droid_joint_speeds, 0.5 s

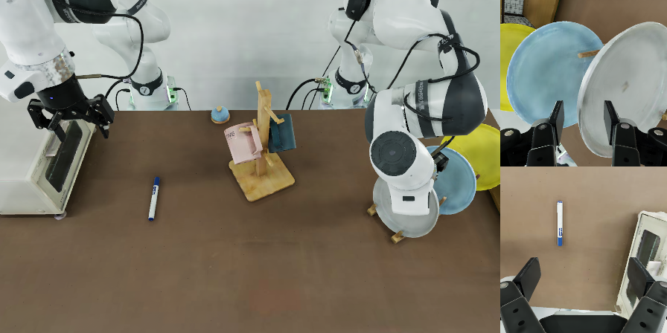R joints 5 -2 -3 -100 1 100 -2, 558 -374 315, 3 1 -100, 7 -100 -1, 88. L joints -16 35 2 -69 30 75 -41, 617 399 200, -32 57 -75, 38 -65 -66, 42. Camera 1066 -35 892, -59 2 -81, 3 100 1

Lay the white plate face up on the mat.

[0.00, 0.00, 0.00, 0.00, 0.00, 0.00, 0.00, 0.00, 0.01, 0.00, -0.01, 0.00, 0.00, -0.01, 0.00, 1.00]
